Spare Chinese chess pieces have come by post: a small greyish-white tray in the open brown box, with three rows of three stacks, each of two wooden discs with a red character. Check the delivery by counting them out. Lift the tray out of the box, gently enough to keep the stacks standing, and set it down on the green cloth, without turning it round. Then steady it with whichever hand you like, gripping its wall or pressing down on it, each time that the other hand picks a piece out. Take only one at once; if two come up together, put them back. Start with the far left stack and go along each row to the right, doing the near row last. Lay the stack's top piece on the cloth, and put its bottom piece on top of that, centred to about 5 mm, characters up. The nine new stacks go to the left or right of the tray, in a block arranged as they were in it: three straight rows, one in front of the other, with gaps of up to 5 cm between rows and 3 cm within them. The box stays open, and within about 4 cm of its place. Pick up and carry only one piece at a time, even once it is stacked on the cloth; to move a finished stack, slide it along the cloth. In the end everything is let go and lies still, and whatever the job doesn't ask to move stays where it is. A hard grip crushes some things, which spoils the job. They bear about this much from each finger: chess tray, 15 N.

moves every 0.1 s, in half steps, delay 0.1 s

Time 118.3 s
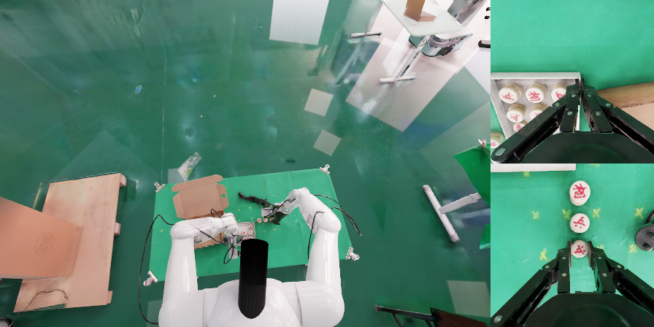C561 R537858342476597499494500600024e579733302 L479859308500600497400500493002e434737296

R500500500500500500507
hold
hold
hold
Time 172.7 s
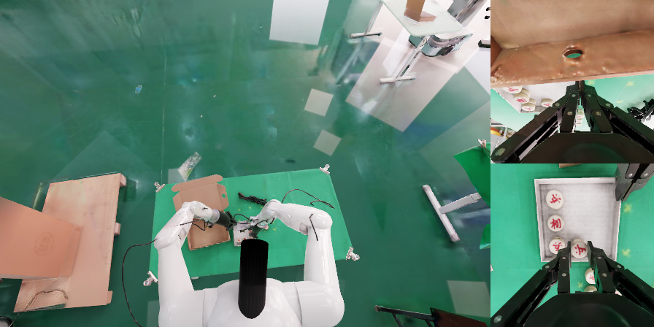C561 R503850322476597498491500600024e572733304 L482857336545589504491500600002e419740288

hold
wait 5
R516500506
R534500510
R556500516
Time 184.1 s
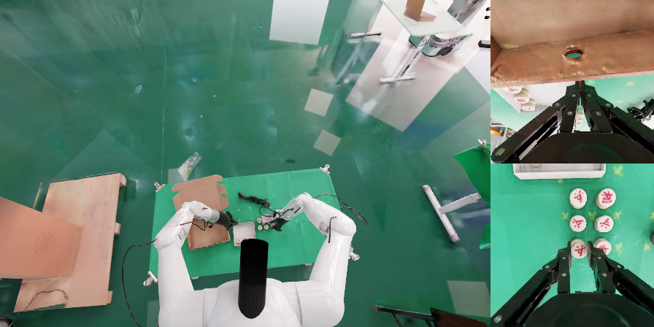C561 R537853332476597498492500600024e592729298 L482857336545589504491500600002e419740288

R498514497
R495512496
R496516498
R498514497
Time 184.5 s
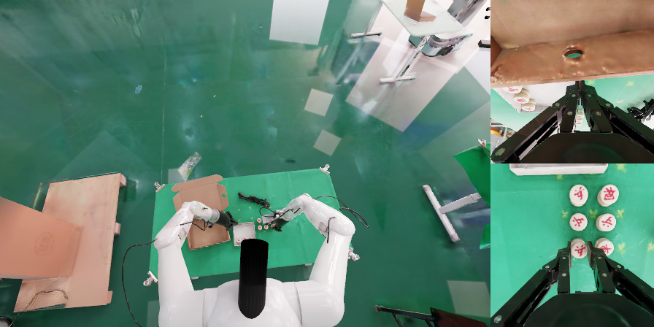C561 R537855332476597499492500600024e591730297 L482857336545589504491500600002e419740288

R498508497
R499504498
R497504500
R497504500
R499504498
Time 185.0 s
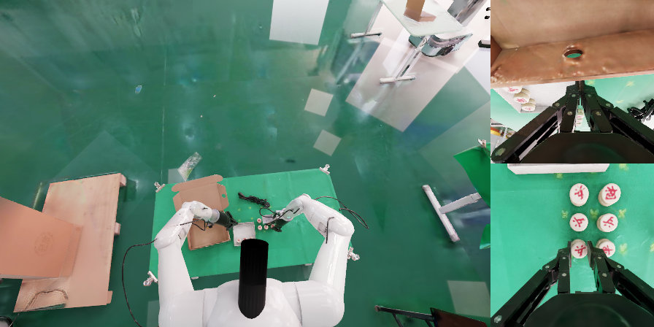C561 R537856332476597498492500600024e591731297 L482857336545589504491500600002e419740288

hold
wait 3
R500500500500500500507
R500500500500500500507
R500500500500500500506
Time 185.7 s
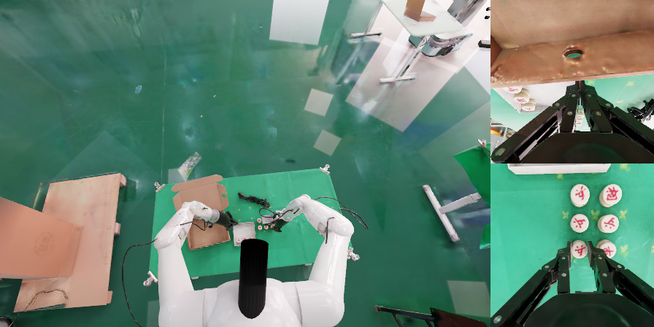C561 R537856331476597498492500600028e590731297 L482857336545589504491500600002e419740288

hold
hold
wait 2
R500492500
R500486500
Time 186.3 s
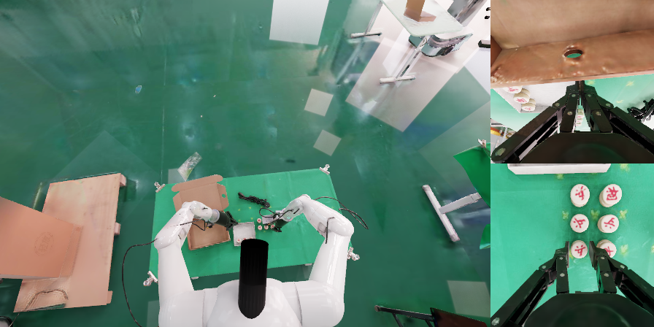C561 R537856331476597498492500600030e591731297 L482857336545589504491500600002e419740288

R497472500
R494462499
R473468493
R455478486501498502500
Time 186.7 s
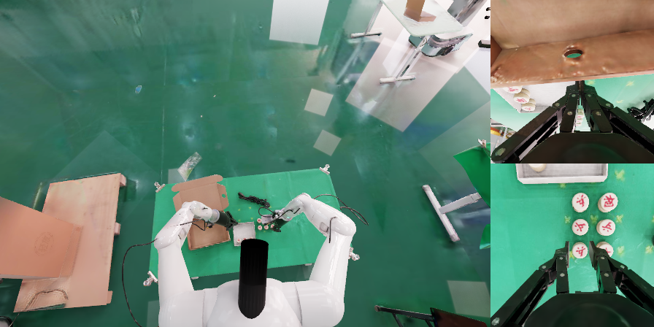C561 R534850331475597499493500600030e591729298 L482857336545589504491500600002e419740288

R437490474500496503500
R434496474500498503500
R443498479
R444500477501498504500
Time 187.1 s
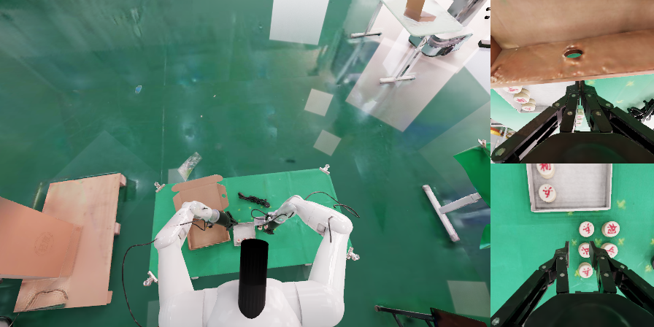C561 R522849326473596498492500600030e588730300 L482857336545589504491500600002e419740288

R438502473
R428502468498498504500
R450500479
R452500478500496503500
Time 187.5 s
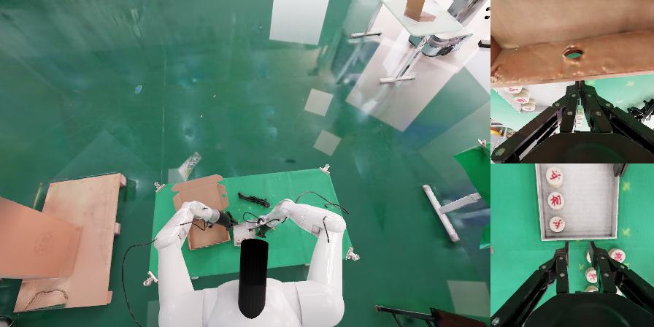C561 R512849322471596498492500600030e583731301 L482857336545589504491500600002e419740288

R442502475500498503500
R427500467499498506500
R448500476
R451502476
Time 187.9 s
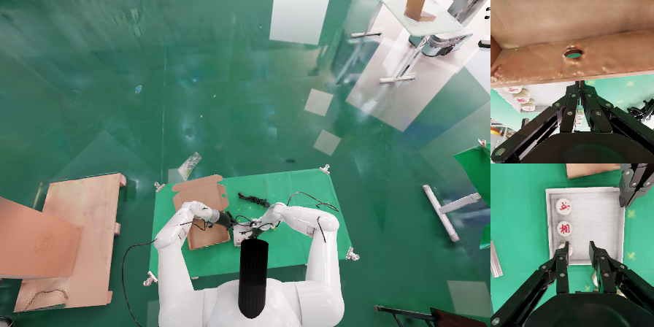C561 R501849318469595498492500600030e578734302 L482857336545589504491500600002e419740288

R445502475500498503500
R443500472
R456504477
R463508483500498503500
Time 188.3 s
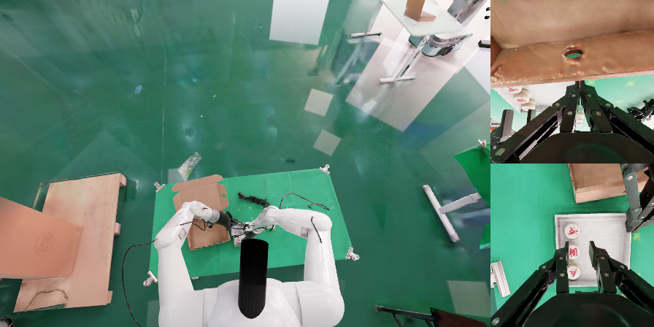C561 R489849314467594497492500600030e571736302 L482857336545589504491500600002e419740288

R474508484e484518492
R483514490
R487516492
R493514493
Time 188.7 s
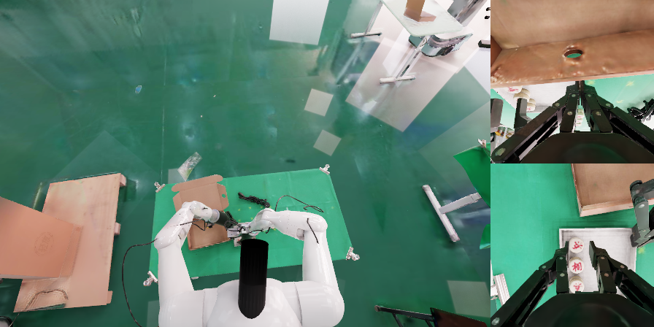C561 R485851312466594497491500600030e568739302 L482857336545589504491500600002e419740288

R495512496
R499514498
R500516497
R500512497
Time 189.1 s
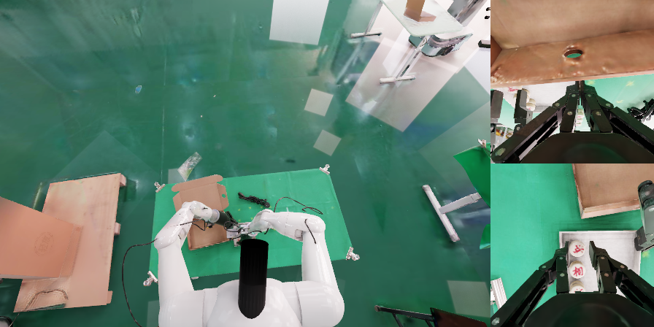C561 R485854312466594497491500600030e567741301 L482857336545589504491500600002e419740288

R500510497
R499508498
R500506497
R500504497
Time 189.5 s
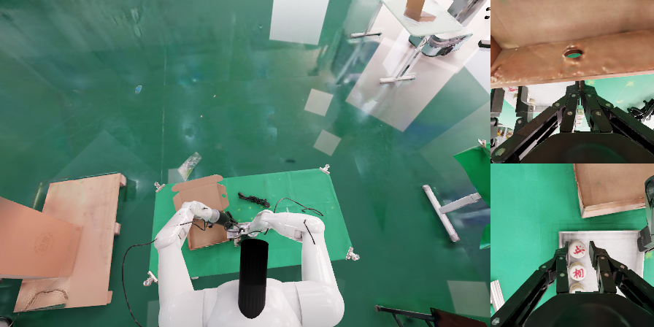C561 R485855311466594497491500600030e567741300 L482857336545589504491500600002e419740288

hold
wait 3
R500500500500500500490
R500500500500500500490
R500500500500500500493
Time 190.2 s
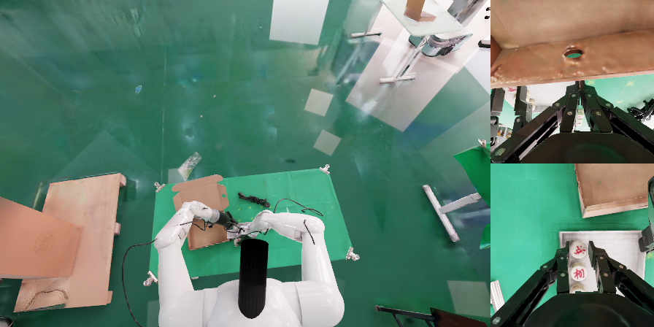C561 R485855311466594497491500600024e566741300 L482857336545589504491500600002e419740288

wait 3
R500494500
R500486500
R504472502
R509460506
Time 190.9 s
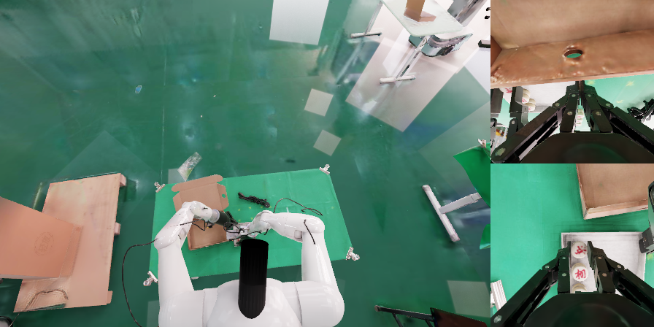C561 R485853310466594496491501600024e567741301 L482857336545589504491500600002e419740288

R507472507
R506490508
R505498504
R502498503
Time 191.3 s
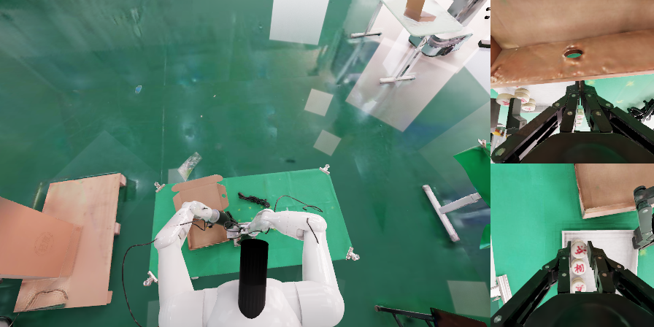C561 R485850311466594497491500600024e568739302 L482857336545589504491500600002e419740288

R502498503
R502498503
R502498503
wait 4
R518498504
R535498507
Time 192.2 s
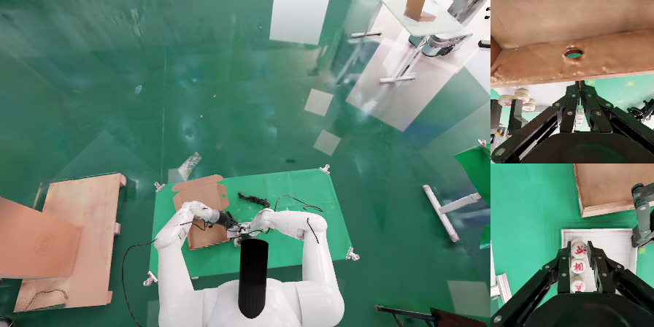C561 R486850311466594497491500600024e569738302 L482857336545589504491500600002e419740288

R556500516497502500500
R567500518
R550500518
R552502517
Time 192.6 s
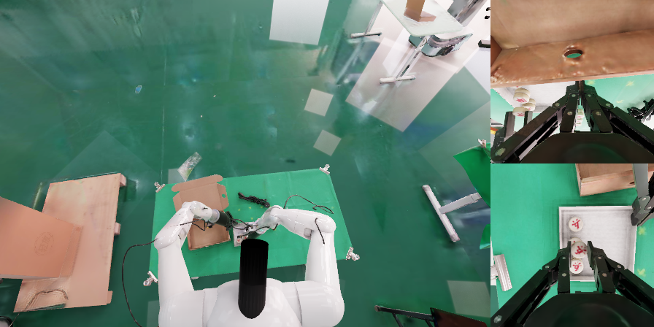C561 R497850313466594495491502600024e577736301 L482857336545589504491500600002e419740288

R556498516
R575500522
R549500517
R543504516503502500500
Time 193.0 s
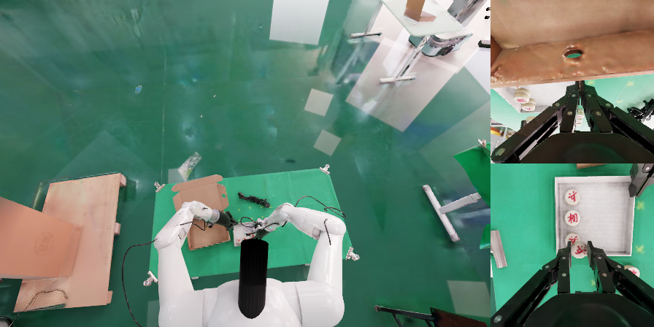C561 R509850317466594495491502600024e586734298 L482857336545589504491500600002e419740288

R545504514
R550508511
R534518505
R520524503
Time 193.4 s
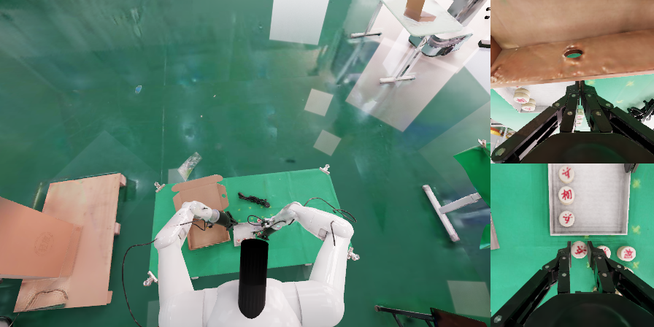C561 R517851319466594497491500600024e591734296 L482857336545589504491500600002e419740288

R512522499
R504520499
R499518498
R498518497
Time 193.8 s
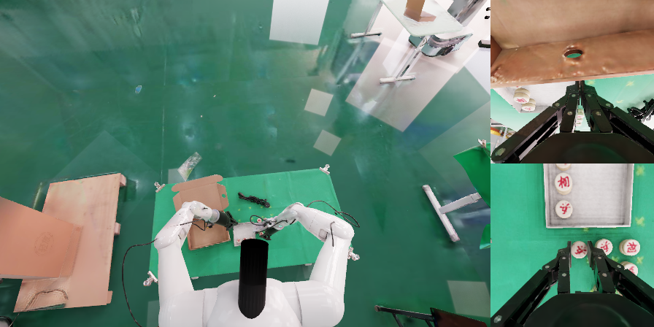C561 R519854320466594497491500600024e591735295 L482857336545589504491500600002e419740288

R495518496
R498518497
R496518495
R498514497
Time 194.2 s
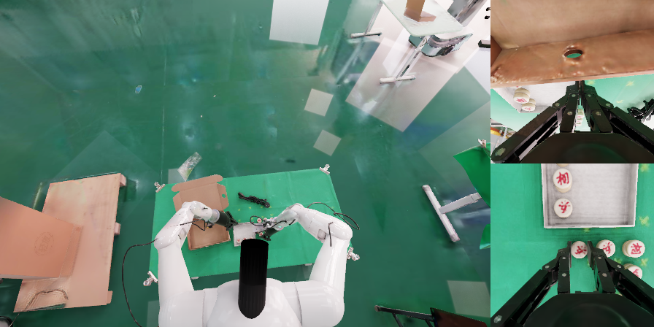C561 R519857320466594497491500600024e590737294 L482857336545589504491500600002e419740288

R495508496
R496504498
R498504497
R498504497
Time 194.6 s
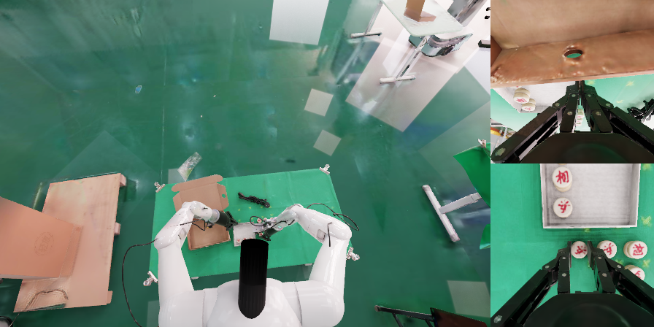C561 R518858320466594497491500600024e590737294 L482857336545589504491500600002e419740288

R498504497
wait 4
R500500500502500499507
R500500500502500499507
R499500498500500500505
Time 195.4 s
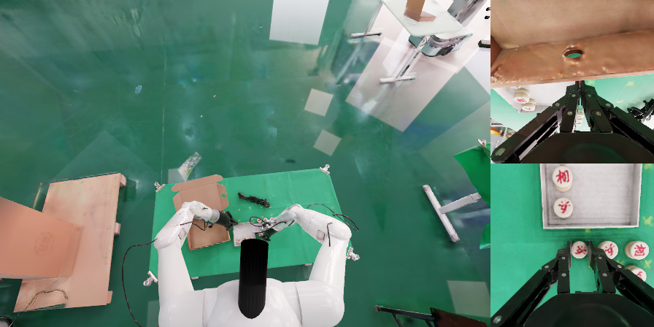C561 R518858319466594497491500600029e590737294 L482857336545589504491500600002e419740288

hold
hold
hold
hold
R500492500
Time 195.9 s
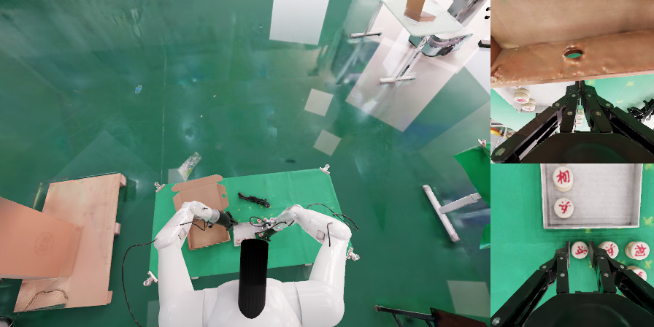C561 R518858319466594497491500600029e590737294 L482857336545589504491500600002e419740288

R500486500
R504472502
R504460505
R484458502
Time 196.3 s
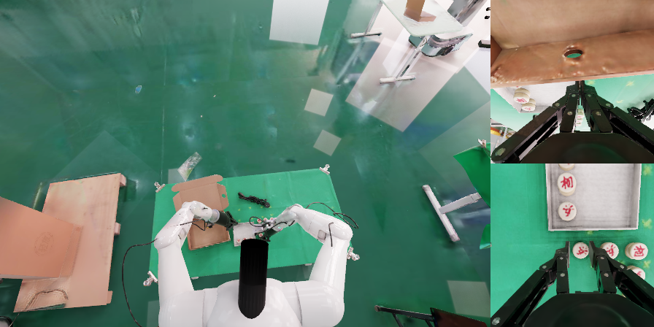C561 R518854318466594496491501600029e590736295 L482857336545589504491500600002e419740288

R463462497
R441478491
R431490486497496500500
R441496486
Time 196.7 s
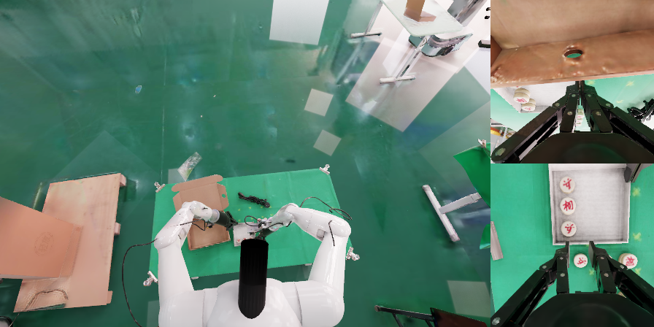C561 R508849316466594496492502600029e586734298 L482857336545589504491500600002e419740288

R439496490
R436500487
R426498482
R450498489
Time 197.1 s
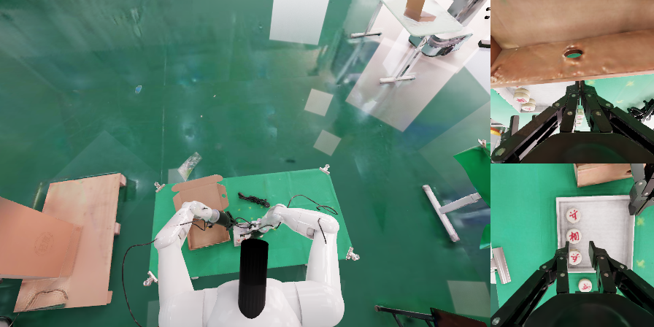C561 R495849313466594495492502600029e577736301 L482857336545589504491500600002e419740288

R459502490503498500500
R463508493
R459508488
R471516491503500500500
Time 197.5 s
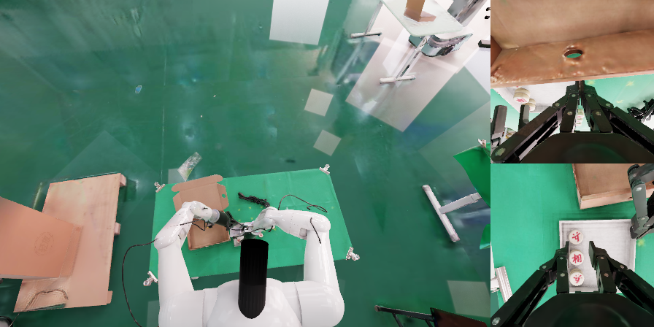C561 R487850312466594496491501600029e570738302 L482857336545589504491500600002e419740288

R485522496
R493520493
R494516499
R497516500
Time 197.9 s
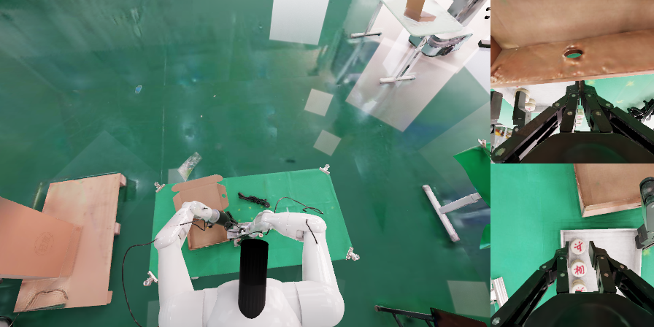C561 R485854311466594497492500600029e568741301 L482857336545589504491500600002e419740288

R499516498
R500510500
R500510500
R500514500
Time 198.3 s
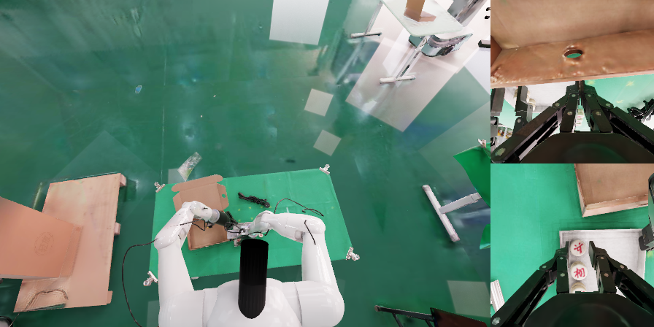C561 R485856311466594497492500600029e567742300 L482857336545589504491500600002e419740288

R500514497
R499508498
hold
hold
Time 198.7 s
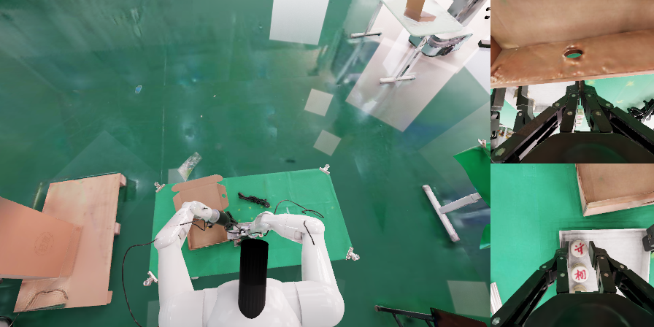C561 R485858311466594497492500600029e567743299 L482857336545589504491500600002e419740288

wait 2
R501500502500498500491
R500500500500498500491
R500500500500500500493
hold
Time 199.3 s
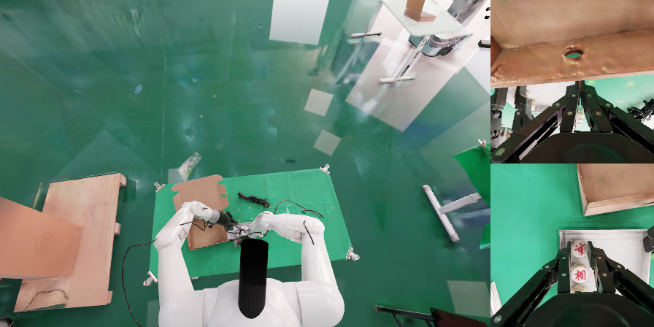C561 R485858311466594497491500600024e567743300 L482857336545589504491500600002e419740288

hold
hold
R500492500500500500507
R500486500
R502474503
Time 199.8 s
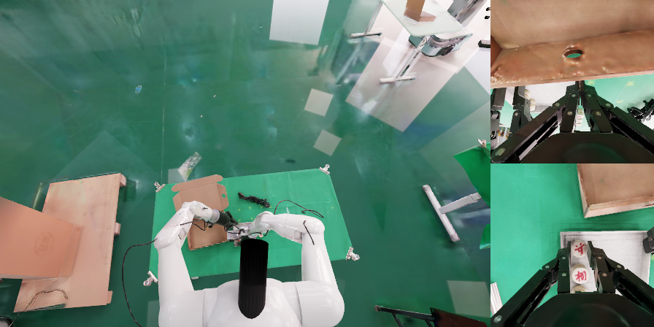C561 R484857311466594497491500600024e567742300 L482857336545589504491500600002e419740288

R505466504
R510466507
R519472509
R515484507
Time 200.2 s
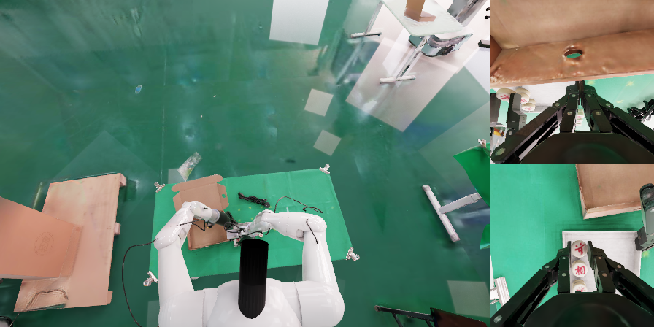C561 R486851311466594497491500600024e568739301 L482857336545589504491500600002e419740288

R506494505
hold
R502498503
R502498503
R502498503
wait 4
R518500504497500500500
R536500509
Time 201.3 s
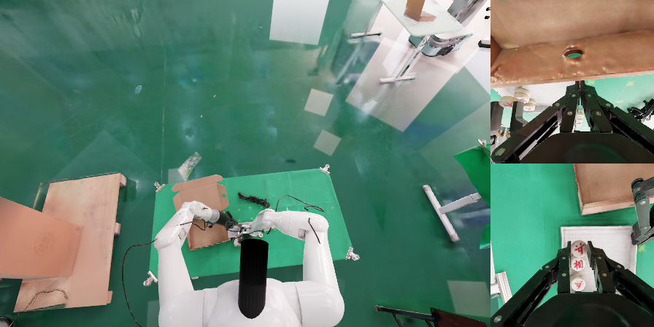C561 R487850311466594496490501600024e571738302 L482857336545589504491500600002e419740288

R557500518
R568500520
R548500515
R548500515
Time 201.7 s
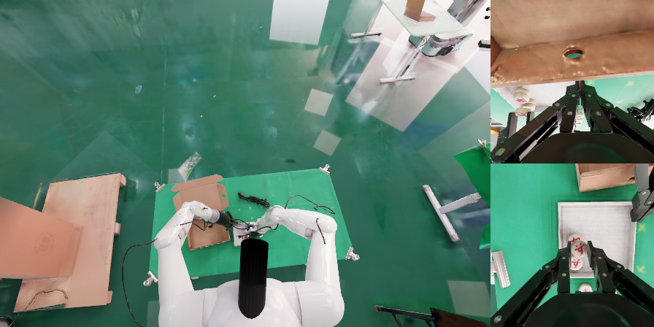C561 R499850314467594496491501600024e579736300 L482857336545589504491500600002e419740288

R555498515
R572500522
R545500514
R537500513503504500500
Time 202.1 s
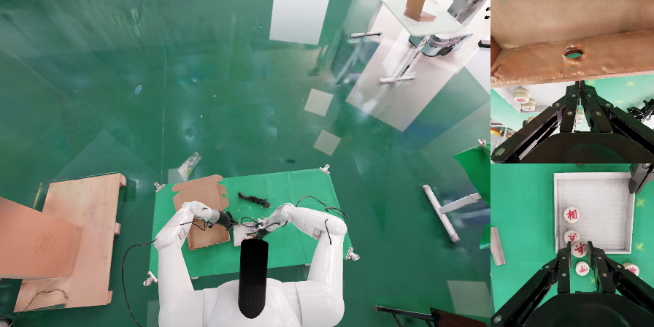C561 R510850317467594496491501600024e587734298 L482857336545589504491500600002e419740288

R534502513
R539506509
R528512505
R520514503
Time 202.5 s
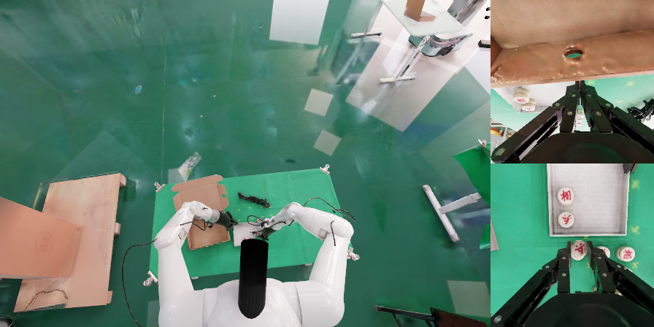C561 R516850319466594497491500600024e591733296 L482857336545589504491500600002e419740288

R516512501
R507514500
R502516499
R499518496
